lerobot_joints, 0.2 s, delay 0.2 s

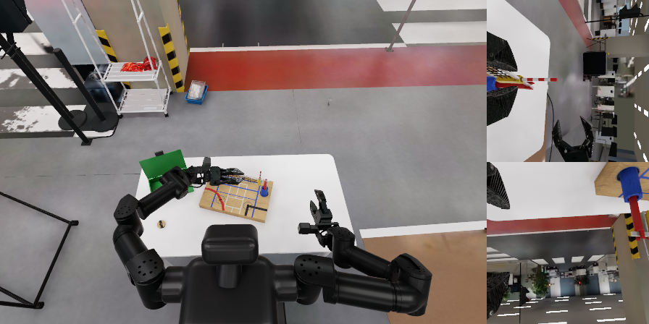R joints -75 -101 119 -135 6 28 -31, 428 -385 207, 96 9 -26, 27 -6 96, 80. L joints -68 41 -86 -80 63 -5 -41, 520 -43 230, 10 -97 -23, -99 -11 4, 21. Camera -108 -42 1327, 55 -1 -84, -2 -100 -1
{"right_j1.pos": -74.9, "right_j2.pos": -101.4, "right_j3.pos": 119.2, "right_j4.pos": -135.4, "right_j5.pos": 6.0, "right_j6.pos": 27.9, "right_j7.pos": -31.0, "right_grip.pos": 84, "left_j1.pos": -67.8, "left_j2.pos": 41.3, "left_j3.pos": -85.6, "left_j4.pos": -79.9, "left_j5.pos": 63.1, "left_j6.pos": -4.8, "left_j7.pos": -41.1, "left_grip.pos": 22}

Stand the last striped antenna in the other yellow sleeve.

{"right_j1.pos": -74.9, "right_j2.pos": -101.4, "right_j3.pos": 119.2, "right_j4.pos": -135.4, "right_j5.pos": 6.0, "right_j6.pos": 27.9, "right_j7.pos": -31.0, "right_grip.pos": 85, "left_j1.pos": -70.8, "left_j2.pos": 47.7, "left_j3.pos": -86.6, "left_j4.pos": -83.4, "left_j5.pos": 63.5, "left_j6.pos": 0.3, "left_j7.pos": -43.8, "left_grip.pos": 23}
